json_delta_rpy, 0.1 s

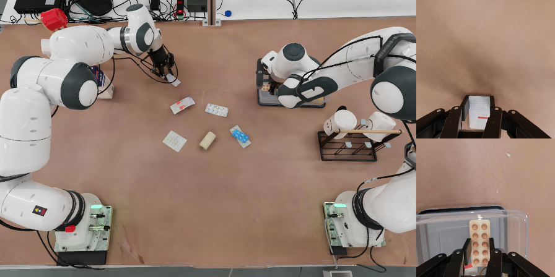R 560 -263 28, 25 -1 -97, 97 -5 25, 32. L 640 228 13, -18 -21 -96, 76 -65 0, 36. Camera -85 18 1038, 36 1 -93, 0 -100 -2

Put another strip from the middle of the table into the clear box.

{"right": {"rotation": {"roll": -0.1, "pitch": 0.1, "yaw": 0.0}, "grip": 0.53}, "left": {"position": {"x": -0.3, "y": -0.3, "z": 11.4}, "grip": 0.00}}
